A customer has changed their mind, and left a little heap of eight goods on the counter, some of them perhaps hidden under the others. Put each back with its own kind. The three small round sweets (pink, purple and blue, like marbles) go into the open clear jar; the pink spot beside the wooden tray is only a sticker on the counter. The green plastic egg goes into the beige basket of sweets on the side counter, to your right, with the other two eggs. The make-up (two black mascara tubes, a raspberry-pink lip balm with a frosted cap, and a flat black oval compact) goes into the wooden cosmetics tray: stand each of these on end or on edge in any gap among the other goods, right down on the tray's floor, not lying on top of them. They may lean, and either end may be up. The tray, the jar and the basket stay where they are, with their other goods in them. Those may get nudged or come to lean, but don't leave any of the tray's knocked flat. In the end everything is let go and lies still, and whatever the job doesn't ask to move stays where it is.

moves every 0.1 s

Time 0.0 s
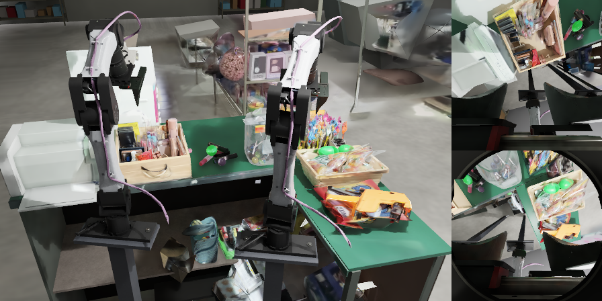C530 R554616520507588547599500486087 L417618537505590544599501488087

R489506508500501500478 L504502501501495498500
R478513516500501500478 L507504502502491497500
R473516520501502500487 L508504502503488496500
R472516521501504500500 L510502500504486496500
R473516521501506500500 L510499499505484495500
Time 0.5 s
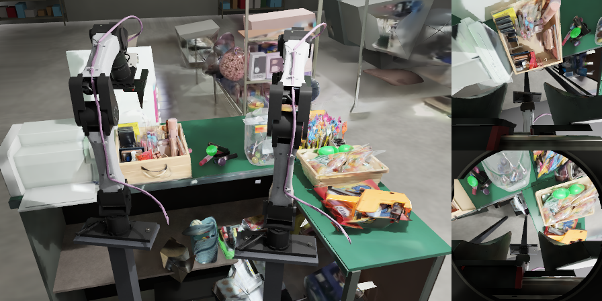C530 R545622526505588548599500489065 L419621539504589545600497498087

R472516522501506500500 L510499499505483495500
R472519523500507500500 L509499500505482495500
R472519524500508500500 L509500500505481495500
R473519524501509500500 L508500500505482495500
R473518524501509499500 L507500500505481494500
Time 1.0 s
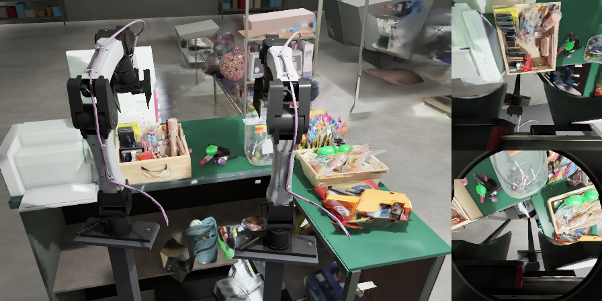C530 R532629536507588548599501485065 L423623540500588548598491517087

R472518524502510499500 L507500500505481494500
R472518524502510499500 L507499501505482495500
R472518524502511499500 L507499501505482495500
R472519524503511499500 L507499501506481495500
R472517525504511499500 L506499501506481495500
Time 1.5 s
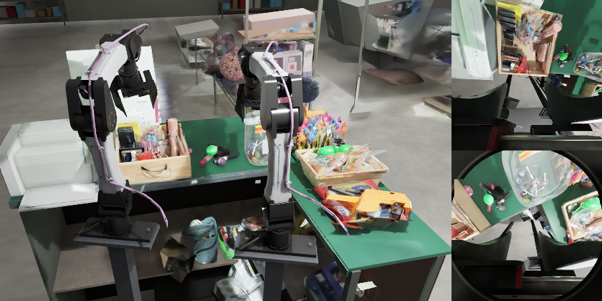C530 R520638546511587547597500477065 L427626541496586550592484536087

R472515526504511498500 L506499501506481495500
R472514527505511498500 L506499502506481495500
R472510531507511499500 L506499502505482495500
R473507532507510499500 L505499502506481495500
R473507534508510500500 L505498502506481495500
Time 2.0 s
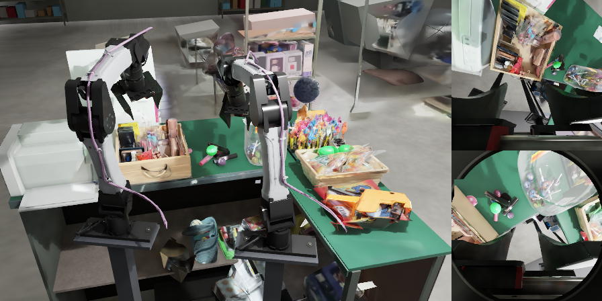C530 R508648555518587546595497469065 L431628542490585551582477553087

R472509534507509500500 L505498502506481495500
R472511532506508500500 L504498503506481495500
R471513531506508500500 L503498503506481495500
R472514529506508499500 L502498503506481495500
R472516528506507499500 L500497503506486496500
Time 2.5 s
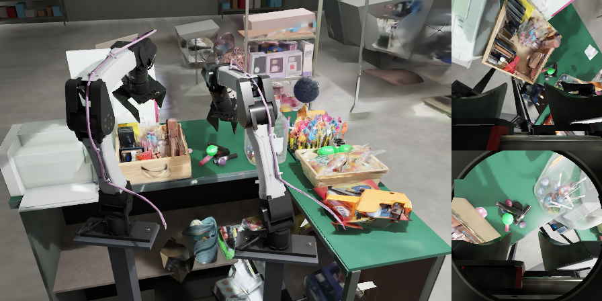C530 R497657566522586546592497462065 L433630543485584551568471568087

R474517525506507499500 L499496502505491498500
R478515522506506500500 L498495500504495499500
R482510519506506500500 L498494499504497500500
R486507517506505500500 L498494499503498500500
R488505515506504500500 L498494499503498501500
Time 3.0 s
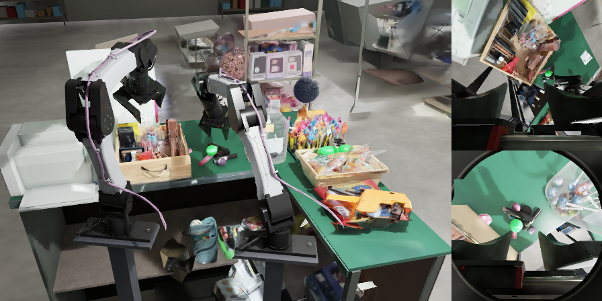C530 R491666571525586545590496457065 L433630543483584552563469571087

R489505513506503500500 L499494500503499501500
R490504512506503500500 L499496500
R491502511505502500500 L499498500
R492503509504502499500
R492503510504502499500
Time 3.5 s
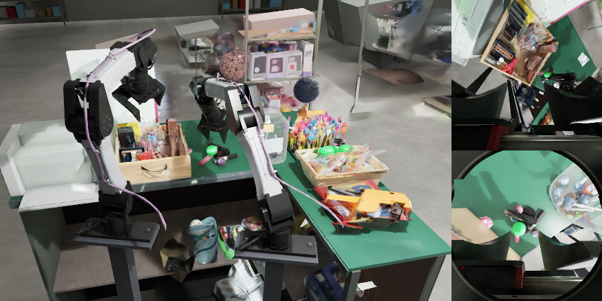C530 R489670573526585545589497455065 L433628543482582554563467570087

R491502510505502500500
R491500510505502500500
R492498509505501500500
R494497508504501500500
R494496507504501500500
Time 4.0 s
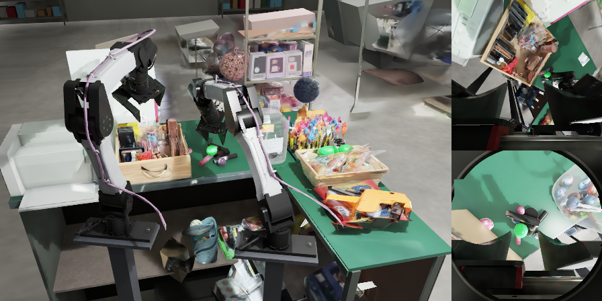C530 R488672574526585546589497455065 L433628543482582554563467570087

R494495507504501499500
R494495507504501500500
R495495506504501500500
R496496504503501500500
R497497504
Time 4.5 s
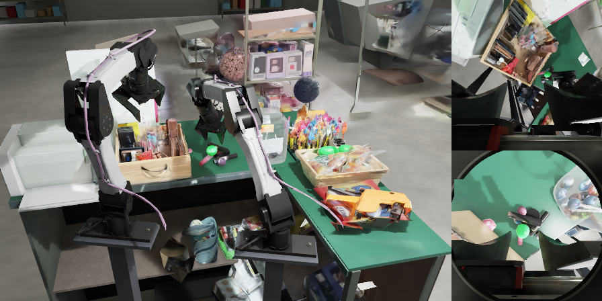C530 R487671575526584548589498454065 L433628543482582554563467570087

R499498503
hold
hold
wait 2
R496510497
R493518494
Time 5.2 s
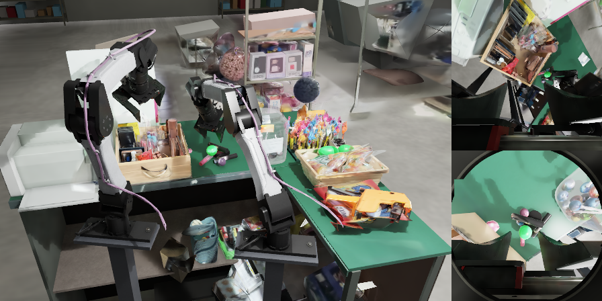C530 R486671577526582551589501454065 L433628543482582554563467570087

R494522490
R498524488497500498500
R501520492
R504519493497500498500
R505517493497500498500
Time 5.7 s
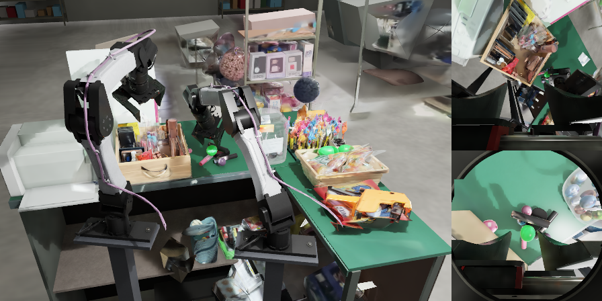C530 R483678576526582551589501454065 L433628543482582554563467570087

R504513494497500498500
R505515492497500498500
R504516493497500498500
R505517492497500498500
R504516493497500499500
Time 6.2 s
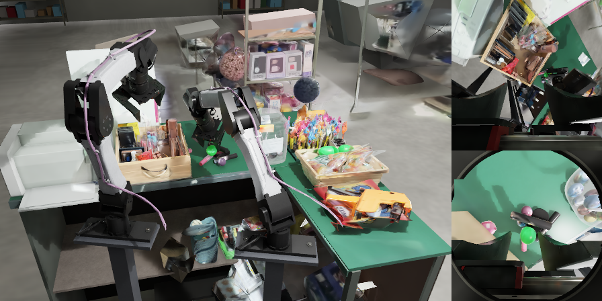C530 R484681576526582551589501454065 L433628543482582554563467570087

R504515492497500498500
R504511493497500498500
R504510493497500499500
R504510493497500499500
R504509492497500499500
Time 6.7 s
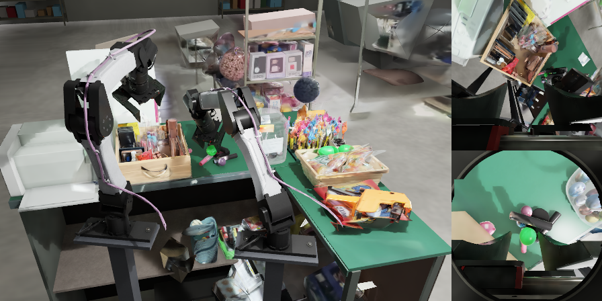C530 R484682576526582551589501454065 L433628543482582554563467570087

R504509492497500499500
R503505495
R501501498
hold
hold
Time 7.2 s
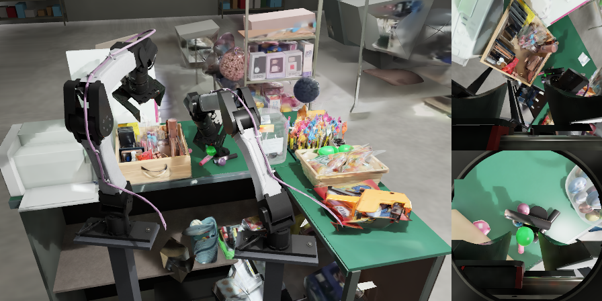C530 R485684574527583549589498454065 L433628543482582554563467570087

hold
hold
R500498500
R500498500500500500460 L500500500500500500460
R499498500500500500460 L500500500500500500460
R499497501500500500460 L500500500500500500471
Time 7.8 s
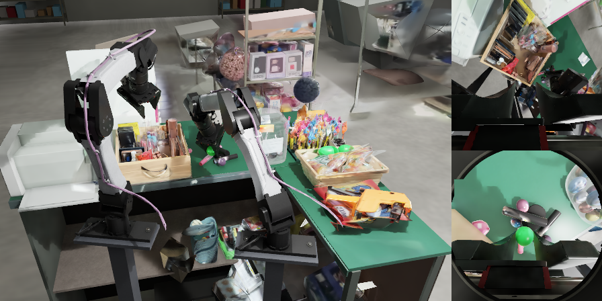C530 R485684574527583549589498454040 L433628543482582554563467570046

R499497501500500500460 L500500500500500500492
R499497501500500500460
R499497501500500500460
R498497503
R498497503
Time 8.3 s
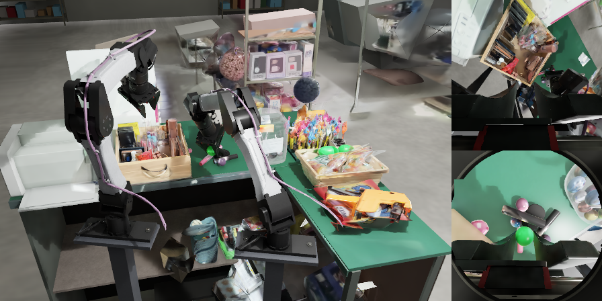C530 R485684574528583548589498453040 L433628543482582554563467570041

R499498502
hold
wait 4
R500489500
R500478500
R499465502
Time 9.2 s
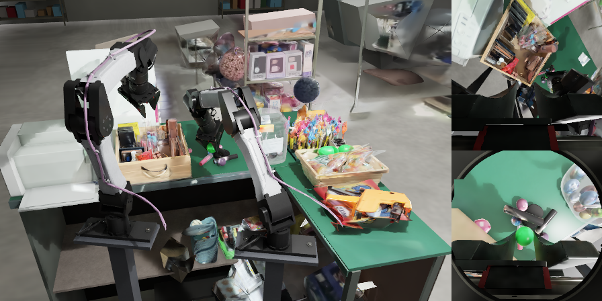C530 R485680573528583547588497454040 L433628543482582554563467570041

R498458503
R498460503
R506463499502499502490 L508504504498505501500
R515468492 L515509507497510502500
R521467488 L518512509496513503500
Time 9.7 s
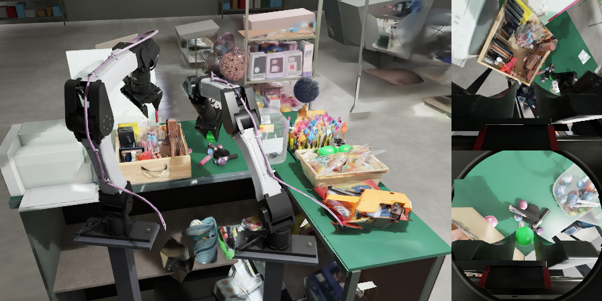C530 R485668572527584547589497454040 L435629545484582554566468568041

R528460482 L519515510494515504500
R535459478 L519516509494516504500
R538464474 L520515511494518504500
R537471473 L521513511495518505500
R537477471 L521512511495519505500
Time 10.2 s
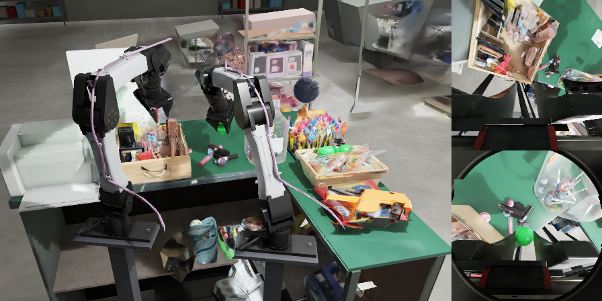C530 R497656564527584548588498453040 L443637548490586550579477556041

R537481469500499500490 L521509513496519504500
R538484469 L520506515496519504500
R539486469 L521505515497519504500
R540488469500498501490 L522507515497519504500
R542490472 L522507514496519503500
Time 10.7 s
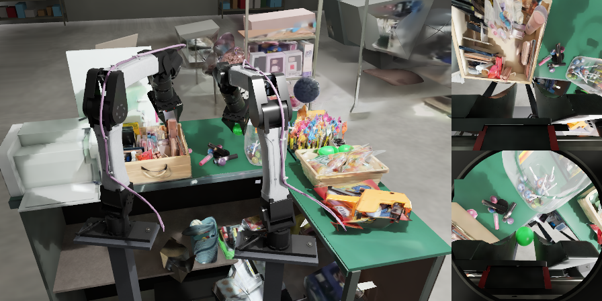C530 R511651552527584547588499452040 L451643552496590544591485539041

R542492475 L521507515496519503500
R542494476499497500490 L521507515496519503500
R543496479498497500490 L521508513496519503500
R544497482498497500490 L522509513496519503500
R544498485498496500490 L521509512496519503500
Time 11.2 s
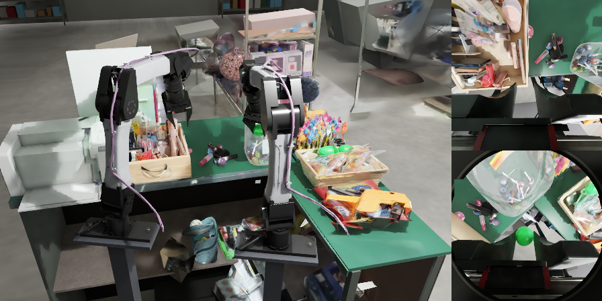C530 R529649546527585546587499450040 L459648557501592539597490520041

R544500487498495501490 L521510512496519503500
R544501489498495501490 L520511512496520503500
R543503490498495501490 L520511512496520503500
R541505491498494500490 L519512511495520503500
R541506492499494500490 L519513511495519503500
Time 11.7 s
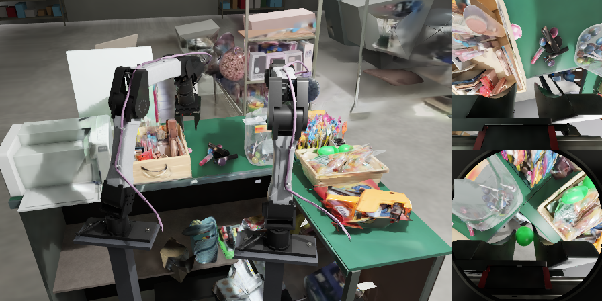C530 R548650545526586544586500450040 L466654561505595532600495499041

R541507492499494500490 L519515512495519503500
R540512493499494500490 L518517512495519503500
R538517494498494501490 L517518511495520503500
R537522494497494501490 L516519511495519503500
R533532495496494502490 L515521510495520503500
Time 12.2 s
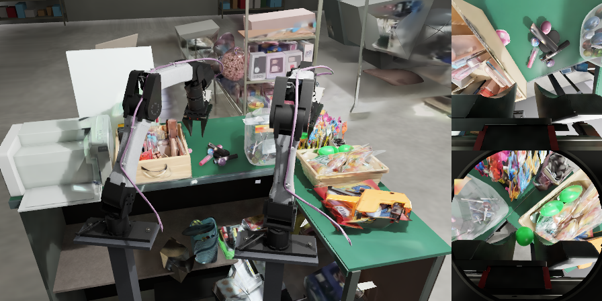C530 R566652545527585546586500450040 L472662565506597524598499478041

R528537495495494502490 L515523509496519503500
R521537495495495503490 L513522508496517502500
R515531495495495502490 L510517506496515502500
R509527494496496502490 L508515506497512501500
R504524494497496502490 L506514506498511500500
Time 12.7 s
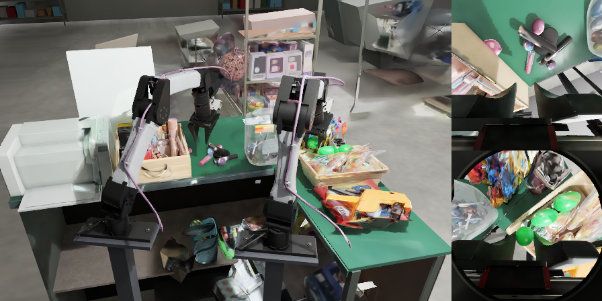C530 R574661546525586544588499452040 L475670567506598517593501462041

R501523493498497502490 L506514506498509500500
R501521493498498502490 L506514506498508500500
R501520492497498502490 L506513506499507500500
R501519493497498502490 L506511505499507499500
R501519493497498502490 L506510506499506499500
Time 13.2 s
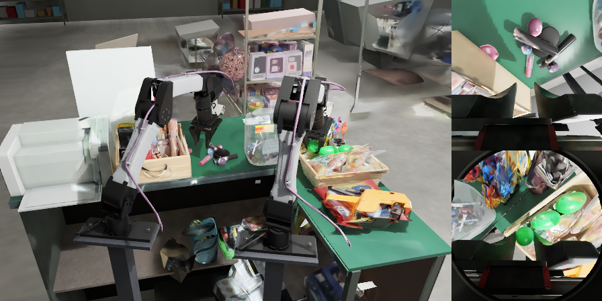C530 R575665546524586544588499453040 L476674567506599515590501456041

R501519493498498502490 L506511505498506499500
R501517492498498502490 L506511505498505499500
R500515492497499502490 L505507504499505499500
R500513492497499501490 L505503504500504499500
R500512493 L504501504500503499500
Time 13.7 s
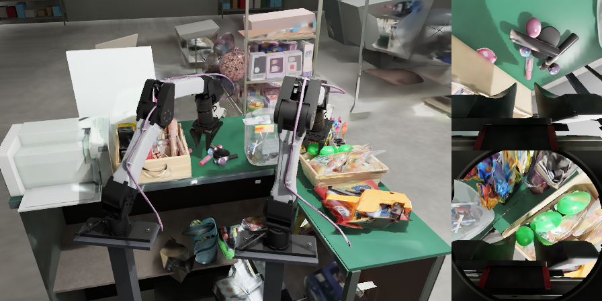C530 R575667546524587544588500453040 L476677568506599513588501453041

R500511493 L504501504
R499510493 L504502504
R500509494 L504502503
R501505496 L503503502
R501502498 L502502501
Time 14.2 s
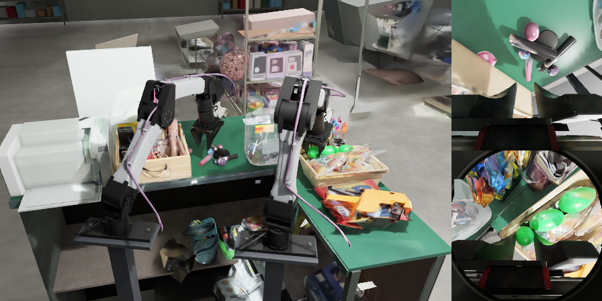C530 R575669544523588542588499453040 L477677569507599514588501452041

hold
hold
hold
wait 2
R500500500501500501514 L501511495500502500500
R500500500500500500512 L503523490500505500500
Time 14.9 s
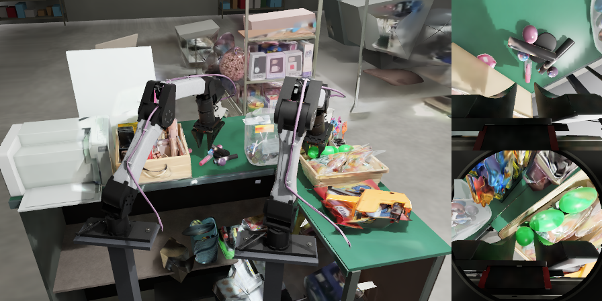C530 R575670544522588543589500454046 L478679569508599514587500450041

R500500500500500500511 L501531487499504501500
L498525488499503501500
L497515495
L496512497
R500487500 L496505497
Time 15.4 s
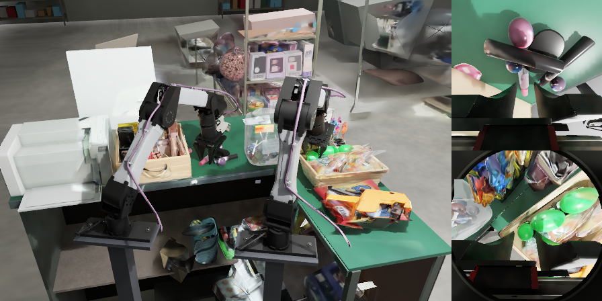C530 R575670544522588543589500454051 L479691567507599512585500447040

R500475500 L496500497
R501461502 L496500497
R503453506504500498500 L496500497
R504452509505500497500 L496500497
R504461509506500497500 L496500497
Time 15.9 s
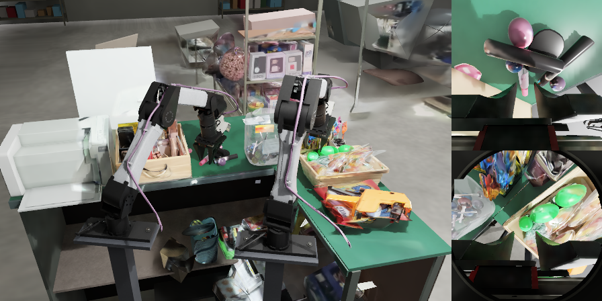C530 R574661543520590539589500454051 L479691567508599513585500447040

R504464509506500497500 L496500497
R503467506505500498500 L497500497
R503466507505500497500 L497500497
R503469507505500497500 L497500498
R503473506505500498500 L497500499
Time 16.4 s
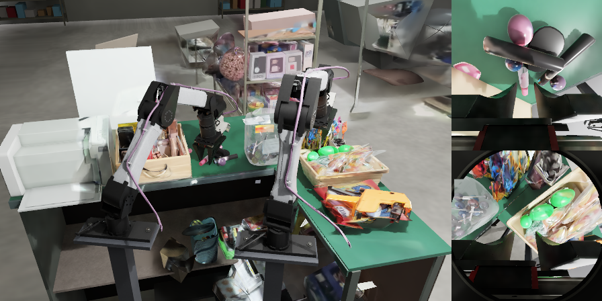C530 R574654543520590539589500454051 L479691566508599513585500447040

R503475505505500498500 L498500499
R502475505504500498500
R502475505504500498500
R503475506505500498500
R503481505504500498500
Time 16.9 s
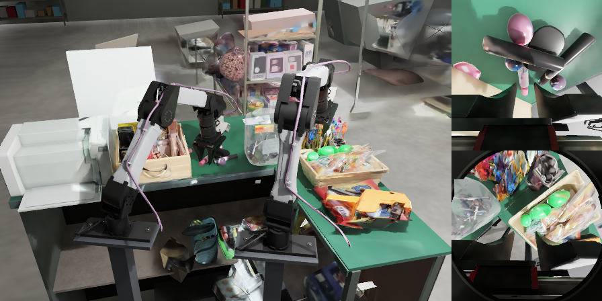C530 R574649543520589540589500454051 L479691566508599513585500447040

R502485504503500498500
R502486504503500498500
R502486505504500498500
R502486505504500498500
R502486505504500498500
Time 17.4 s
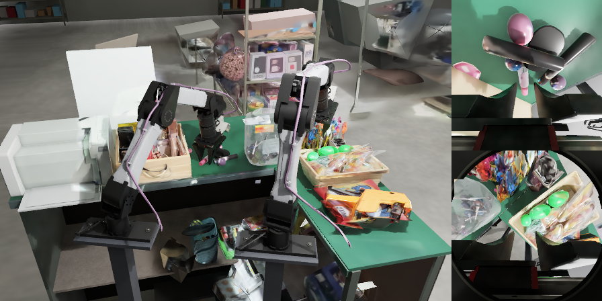C530 R575648544521589541589500454051 L479691566508599513585500447040

R502488504503500498500
R501492502
R500495500
R500497499
R500497499
R500497500
R500497500
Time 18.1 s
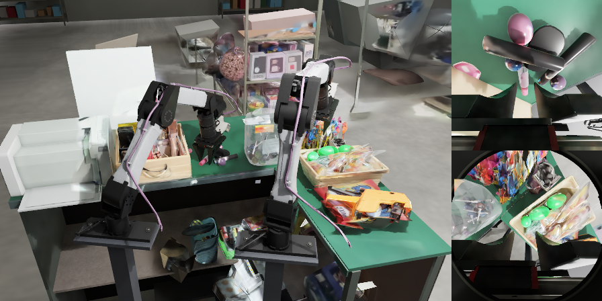C530 R575646545522588542589500454051 L479691566508599513585500447040

R500498500
hold
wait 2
L500500500500500500460
L500500501500500500460
L500500501500500500481
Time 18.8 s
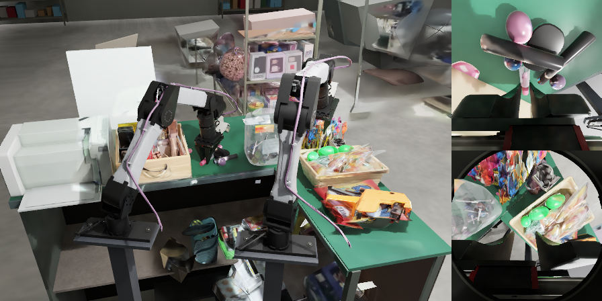C530 R575646545522588543589500454051 L479691565508599512585500447019

L500500502500500500481
L500500502501500500481
L499488498
L497477492
L499471489501493500490
L503466491503485498490
L507469493505479498490
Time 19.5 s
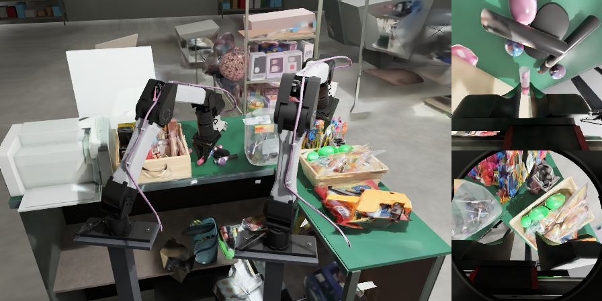C530 R575646545522588543589500454051 L477686561505599510589500454019

L509476490505477498490
L508484489504476499490
L507488490503475499490
L507493493504474499490
L507497494505473498490
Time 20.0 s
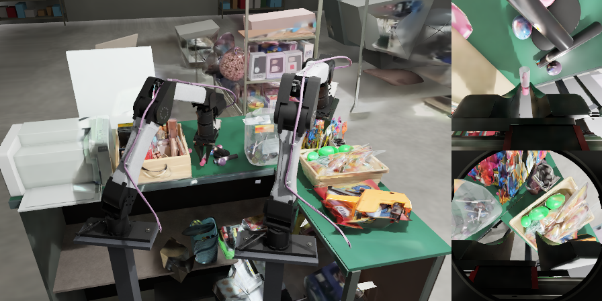C530 R575646545522588543589500454051 L478685556500599510598502481019

L507500495505473498490
L507500496505474499490
L507496500505481498490
L507495502506482498490
L507495503506483498490
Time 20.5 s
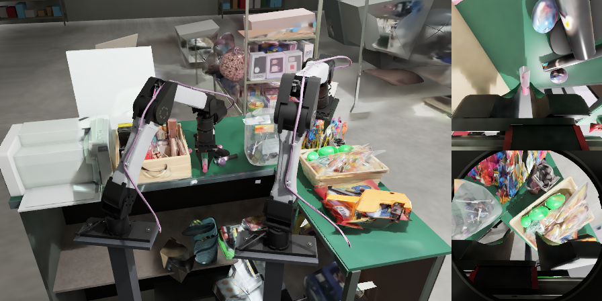C530 R575646545522588543589500454051 L478689552496599510600503507019

L506495503505484498490
L507496504505489498490
L506497505505493498490
L506496505505496499490
L505497504504498499490
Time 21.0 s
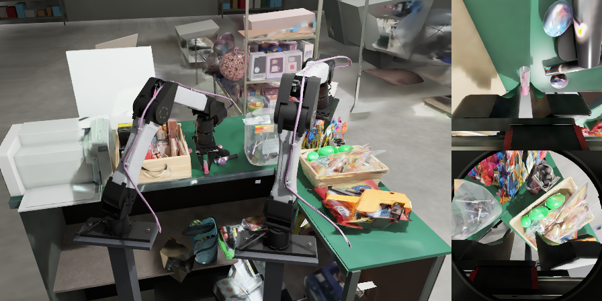C530 R575646545522588543589500454051 L479691552495599512598503519019

L504498504504499499490
L504498504503500499490
L504497503
L504497503
L504497503
L504497503
L504497503
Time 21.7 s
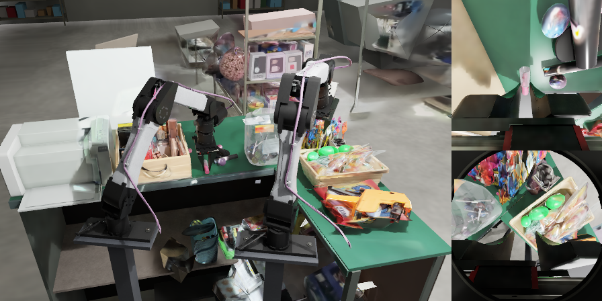C530 R575646545522588543589500454051 L479691553495599513598502519019

L503498502
L502498502
L502498501
L500498501
L500498501
L500498501
L500498501
L500498501
L500498501
L500498501
L500498501
L500498501
L500498501
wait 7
L500499500500500500526
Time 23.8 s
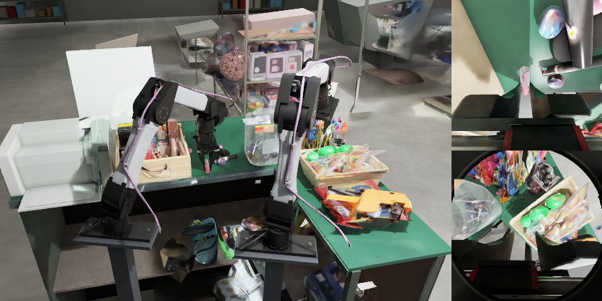C530 R575646544522588543589500454051 L480690553495599514598502519021

L500499500500500500526
L500500500500500500521
hold
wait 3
L500493499508500501500
L500486499515500502500
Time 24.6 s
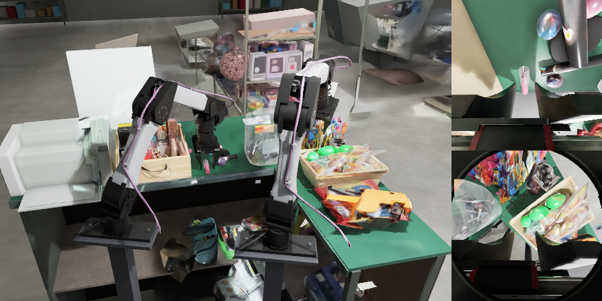C530 R575646544522588543589500454051 L480689554496598519598500519044

L499483495520500504500
L497487493521500506500
L493498493520499508500
L490506493520498510500
L489509493520497510500
